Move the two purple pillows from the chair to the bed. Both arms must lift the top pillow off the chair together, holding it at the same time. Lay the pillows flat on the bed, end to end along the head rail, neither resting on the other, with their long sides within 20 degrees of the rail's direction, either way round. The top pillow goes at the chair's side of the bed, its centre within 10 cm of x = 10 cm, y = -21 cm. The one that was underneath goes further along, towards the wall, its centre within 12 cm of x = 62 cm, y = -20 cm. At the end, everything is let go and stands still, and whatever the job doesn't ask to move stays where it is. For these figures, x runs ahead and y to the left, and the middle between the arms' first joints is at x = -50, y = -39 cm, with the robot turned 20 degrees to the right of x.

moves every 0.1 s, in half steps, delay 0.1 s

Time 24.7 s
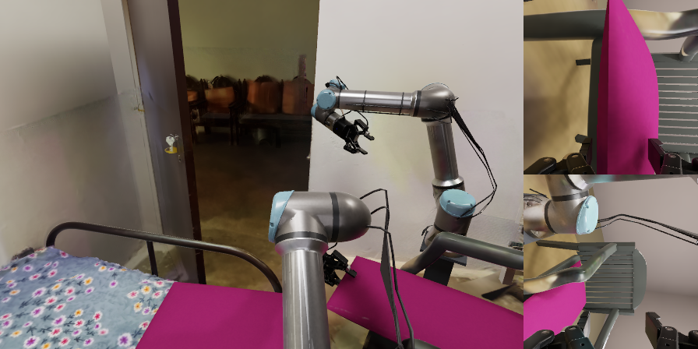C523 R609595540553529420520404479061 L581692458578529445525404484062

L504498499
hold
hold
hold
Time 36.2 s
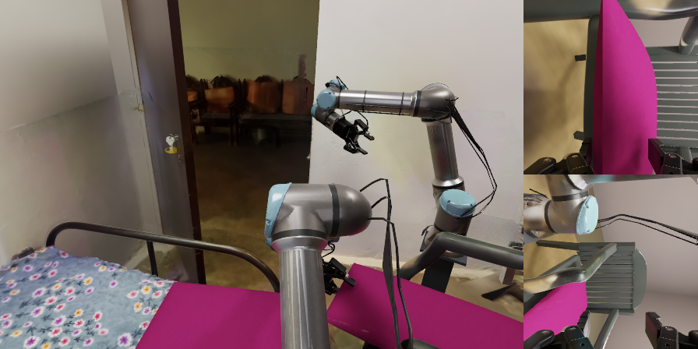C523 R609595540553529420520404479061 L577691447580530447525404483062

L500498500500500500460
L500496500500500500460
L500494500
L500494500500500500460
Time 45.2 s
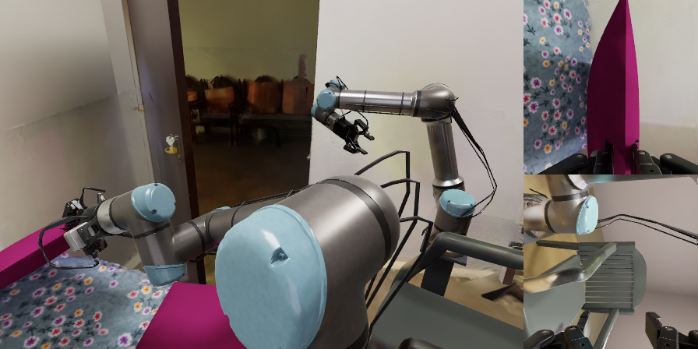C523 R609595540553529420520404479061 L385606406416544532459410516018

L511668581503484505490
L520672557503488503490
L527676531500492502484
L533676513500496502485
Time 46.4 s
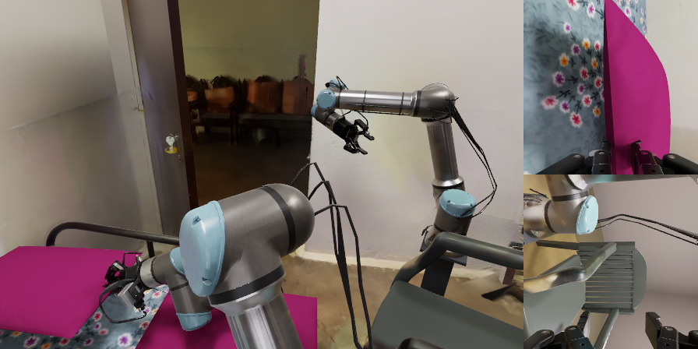C523 R609595540553529420520404479061 L392663420417551522451414513022

L517612494491500467477
L514600497494500471476
L512576498495500477475
L508558498496500482475
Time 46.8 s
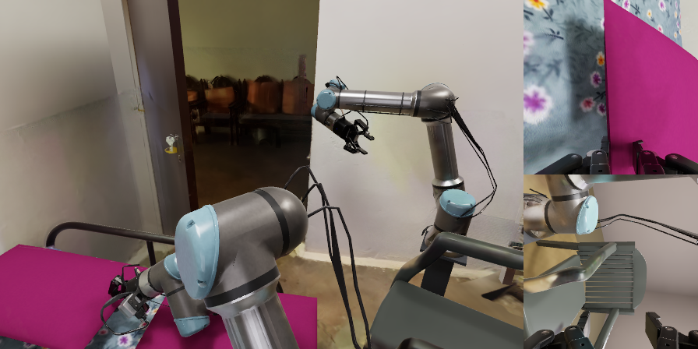C523 R609595540553529420520404479061 L394679420426564519438423516026

L506536499498500488490
L504522499499500494490
L502514500
L502512500
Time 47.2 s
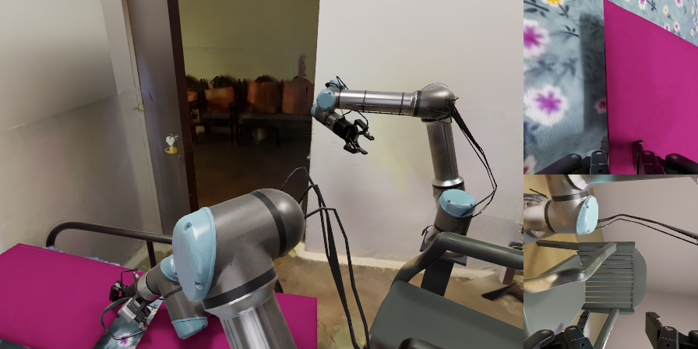C523 R609595540553529420520404479061 L394683419429568519434427517026

L502508500
L502508500
L502506500
L502506500
L502506500
L502506500
L502506500
L502506500
L502506500
L502506500
L502506500
L504506499498500498518
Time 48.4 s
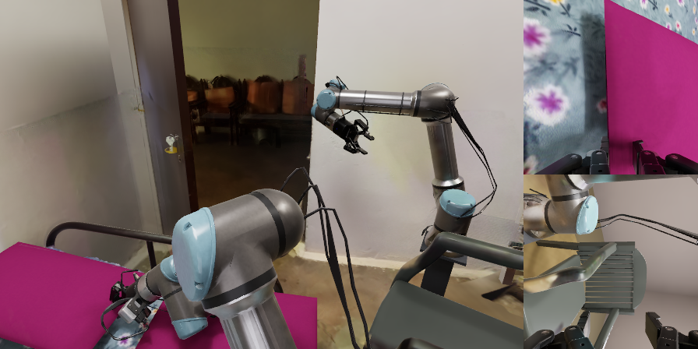C523 R609595540553529420520404479061 L395684419429568519434427517026

L506506499498500498518
L508506498498500498518
L509506496498500498518
L511500496500500498517
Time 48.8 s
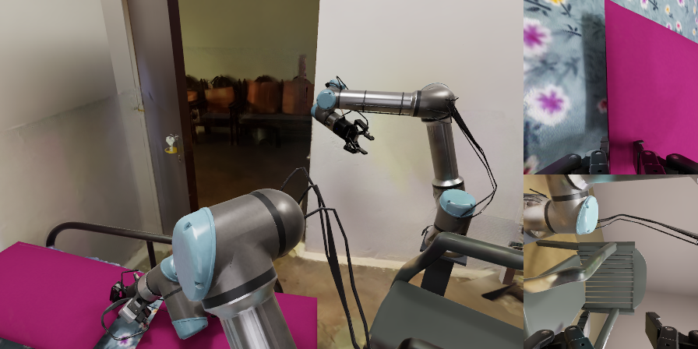C523 R609595540553529420520404479061 L395684419429568518434427517034

L512488498
L522468495
L529448494
L534408487
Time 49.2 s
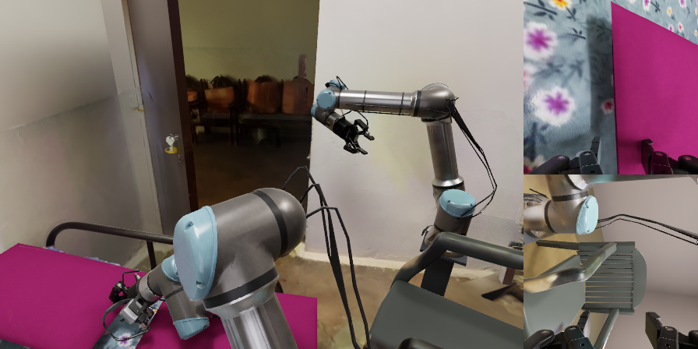C523 R609595540553529420520404479061 L396684419430569518433428517044

L536374478
L534344468
L531326463
L529320461
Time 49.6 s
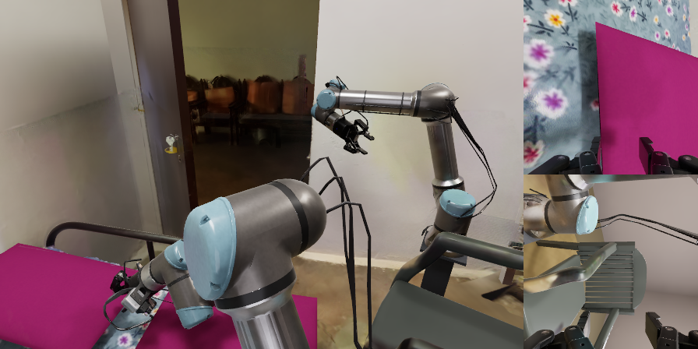C523 R609595540553529420520404479061 L400671416430569518433428517044

L526320460
L523338462
L520356467
L515388474
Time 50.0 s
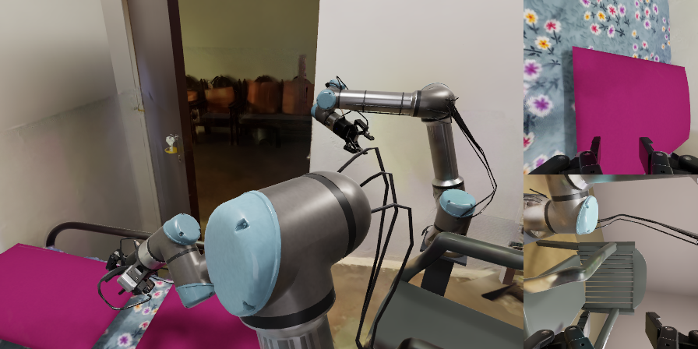C523 R609595540553529420520404479061 L403650412430569518433428517044

L510414481
L506444489
L503464493
L501478496
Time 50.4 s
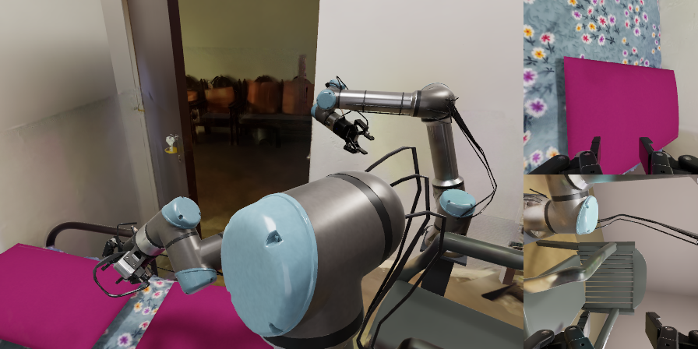C523 R609595540553529420520404479061 L405640409430569518433428517044

L502486498
L500492500
L500494500
L500496500
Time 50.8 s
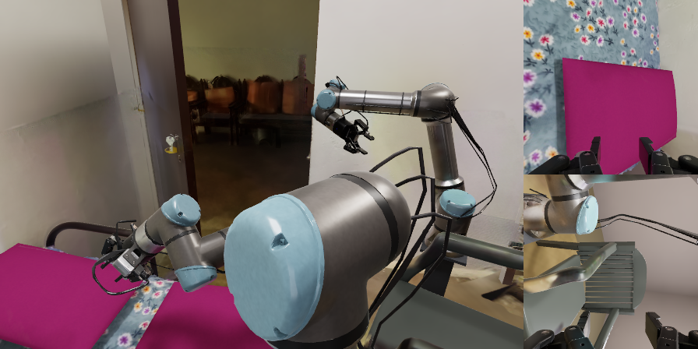C523 R609595540553529420520404479061 L405638409430569518433428517044

hold
hold
hold
hold
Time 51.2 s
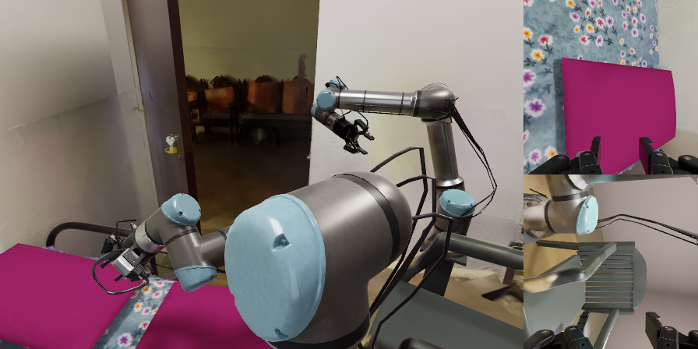C523 R609595540553529420520404479061 L405637409430569518433427517044

hold
hold
hold
hold
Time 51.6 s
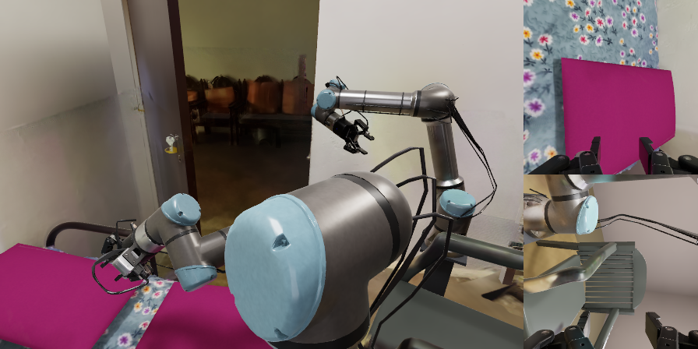C523 R609595540553529420520404479061 L405637409430569518433427517044

hold
hold
hold
hold
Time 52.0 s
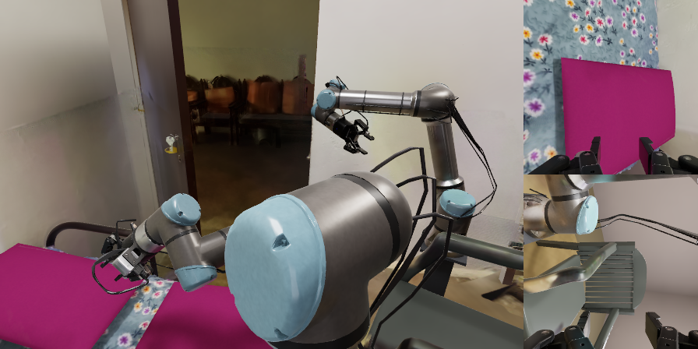C523 R609595540553529420520404479061 L405637409430569518433427517044

hold
hold
hold
hold
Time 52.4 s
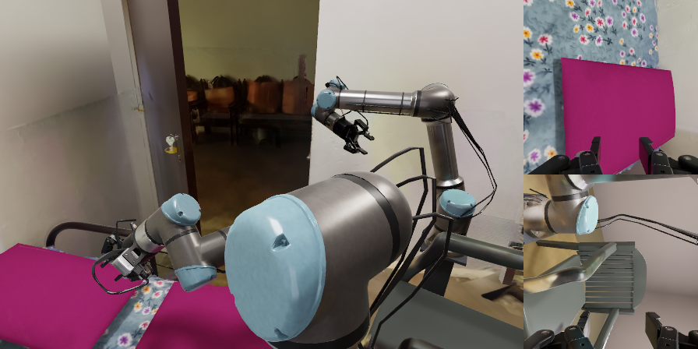C523 R609595540553529420520404479061 L405637409430569518433427517044

done
